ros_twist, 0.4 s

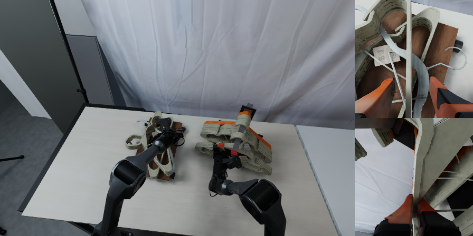R 435 -148 152, 99 -15 -8, -14 -45 -88, 5. L 490 138 106, 55 15 -82, 27 -96 1, 50. Camera -95 46 946, 66 4 -75, 9 -100 2

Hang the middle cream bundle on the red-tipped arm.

right_twist: {linear: {x: 0.061, y: -0.021, z: 0.000}, angular: {x: -0.01, y: 0.00, z: -0.11}}
right_gripper: {position: 0.000}
left_twist: {linear: {x: 0.004, y: 0.003, z: -0.016}, angular: {x: -0.01, y: 0.01, z: 0.00}}
left_gripper: {position: 0.050}
